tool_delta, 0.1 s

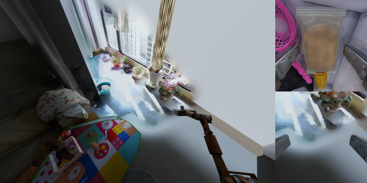R 428 796 524, -1 75 67, 100 -1 1, 84. L -548 948 185, 0 100 0, 82 0 -57, 59. Base. Camera 995, 1 71 70, 100 -2 0

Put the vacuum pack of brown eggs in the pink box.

R500500500500500500500 L503500460499498505501 B500500500
